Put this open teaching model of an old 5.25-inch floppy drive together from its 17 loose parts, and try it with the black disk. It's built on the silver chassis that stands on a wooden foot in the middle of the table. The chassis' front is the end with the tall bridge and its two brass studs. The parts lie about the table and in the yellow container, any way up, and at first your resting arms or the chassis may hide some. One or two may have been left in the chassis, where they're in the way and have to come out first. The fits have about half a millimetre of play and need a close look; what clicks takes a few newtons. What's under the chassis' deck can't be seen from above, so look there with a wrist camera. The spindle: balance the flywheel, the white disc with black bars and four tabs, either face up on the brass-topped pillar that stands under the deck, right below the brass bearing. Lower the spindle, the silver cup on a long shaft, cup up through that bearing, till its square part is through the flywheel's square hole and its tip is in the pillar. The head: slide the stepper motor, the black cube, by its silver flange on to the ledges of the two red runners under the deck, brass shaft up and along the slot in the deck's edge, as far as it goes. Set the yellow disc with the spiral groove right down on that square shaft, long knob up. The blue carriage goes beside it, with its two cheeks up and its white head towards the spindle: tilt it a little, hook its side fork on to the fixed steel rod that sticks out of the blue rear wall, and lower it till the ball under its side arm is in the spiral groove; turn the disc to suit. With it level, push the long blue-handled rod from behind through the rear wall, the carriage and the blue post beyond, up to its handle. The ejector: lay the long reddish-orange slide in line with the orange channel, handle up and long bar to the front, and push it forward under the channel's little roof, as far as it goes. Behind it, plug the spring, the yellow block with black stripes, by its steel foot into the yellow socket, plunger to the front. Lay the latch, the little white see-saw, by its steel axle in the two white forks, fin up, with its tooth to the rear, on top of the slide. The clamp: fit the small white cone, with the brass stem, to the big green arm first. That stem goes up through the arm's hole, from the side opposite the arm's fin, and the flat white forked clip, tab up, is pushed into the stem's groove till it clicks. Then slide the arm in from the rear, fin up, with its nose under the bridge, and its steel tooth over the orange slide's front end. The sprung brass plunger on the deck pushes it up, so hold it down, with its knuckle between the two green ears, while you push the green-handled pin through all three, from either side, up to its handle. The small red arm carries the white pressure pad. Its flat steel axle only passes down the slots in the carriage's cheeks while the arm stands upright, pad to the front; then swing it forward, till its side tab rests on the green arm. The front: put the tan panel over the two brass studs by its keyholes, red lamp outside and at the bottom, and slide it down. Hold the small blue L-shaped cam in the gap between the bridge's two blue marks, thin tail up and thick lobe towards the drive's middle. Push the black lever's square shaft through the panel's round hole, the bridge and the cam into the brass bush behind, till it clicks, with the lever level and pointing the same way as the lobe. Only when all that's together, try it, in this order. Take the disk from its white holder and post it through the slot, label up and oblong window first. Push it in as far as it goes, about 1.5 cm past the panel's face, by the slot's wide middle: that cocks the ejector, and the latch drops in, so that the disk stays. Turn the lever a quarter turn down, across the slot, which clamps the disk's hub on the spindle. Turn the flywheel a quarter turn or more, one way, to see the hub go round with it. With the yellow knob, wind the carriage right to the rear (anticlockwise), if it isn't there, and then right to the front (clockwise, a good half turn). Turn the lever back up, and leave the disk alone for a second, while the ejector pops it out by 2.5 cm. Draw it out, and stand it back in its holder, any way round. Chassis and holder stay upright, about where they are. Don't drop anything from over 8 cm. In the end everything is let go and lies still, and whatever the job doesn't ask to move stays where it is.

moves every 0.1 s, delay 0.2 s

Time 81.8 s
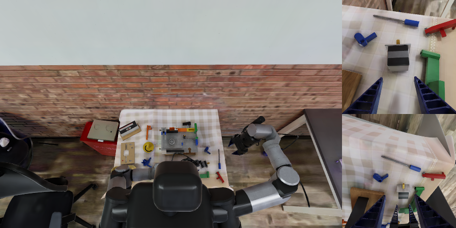C563 R595780326478597493531500405049e616695270 L545810306571566524529504404052e431756279

L502499500
L502499500
hold
hold
hold
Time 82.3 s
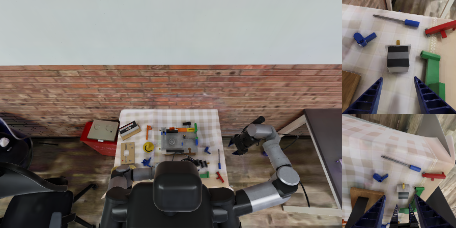C563 R595780326478597493531500405049e616695270 L545810306572566524529503404052e432756279

hold
L506506501500501499500
L511512503500501498500
L511515503499500499500
L509513503499500499500
L507510502
L505509501
L506506500
